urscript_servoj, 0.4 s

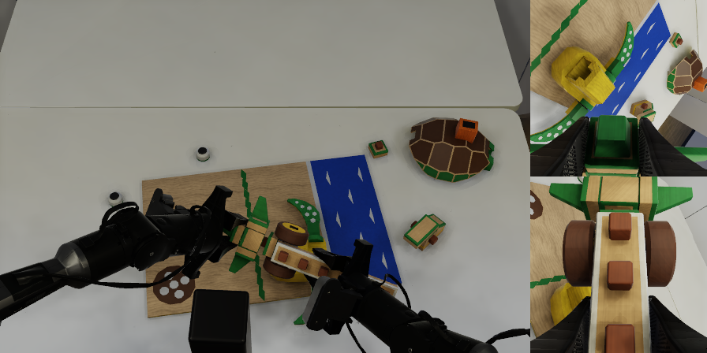R joints 50 63 -21 39 -16 -84, 226 -85 195, 69 59 -41, 66 -29 70, 31. L joints -45 78 -52 -1 22 -100, 274 45 206, 50 -51 -70, 63 -34 70, 30. Camera -239 -34 1082, 58 3 -82, 6 -100 0
servoj([0.8789, 1.1071, -0.3585, 0.6838, -0.2832, -1.4582]) # right
rq_move(176) # right
servoj([-0.7801, 1.3622, -0.9018, -0.0114, 0.3833, -1.7450]) # left
rq_move(177) # left

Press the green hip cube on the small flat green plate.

servoj([0.8770, 1.1094, -0.3604, 0.6404, -0.2964, -1.4154]) # right
rq_move(255) # right
servoj([-0.7186, 1.3530, -0.9076, -0.2623, 0.3994, -1.5102]) # left
rq_move(255) # left
